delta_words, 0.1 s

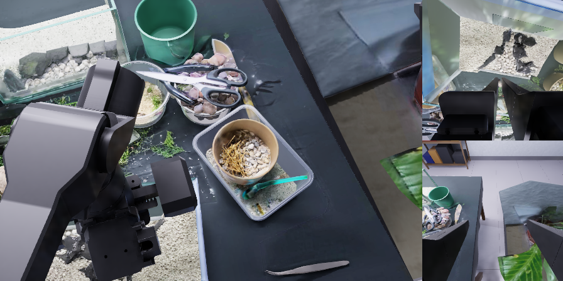R 286 437 388, -26 64 72, 94 0 34, 86. L -112 578 163, 0 100 2, -96 1 -29, 4. Camera 718, 0 91 43, 100 0 0

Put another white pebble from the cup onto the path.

R tipaway 0 L left 7 down 14 near 2 tipnear 1 cw 5 close 2
